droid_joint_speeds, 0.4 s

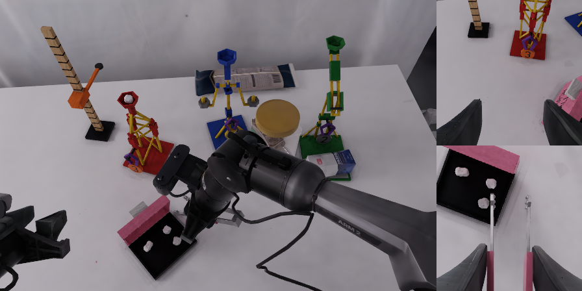R joints 55 105 -85 5 56 -13, 265 47 142, 15 28 -95, 87 -50 -1, 36. L joints 29 44 -29 -49 49 62, 233 293 213, 78 -15 -61, -19 -98 0, 47. Camera 3 5 707, 58 1 -82, -4 -100 -4

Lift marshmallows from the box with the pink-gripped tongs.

[0.13, 0.19, 0.20, -0.01, -0.31, -0.05, 0.67, 0.00, 0.00, 0.00, 0.00, 0.00, 0.00, 0.54]
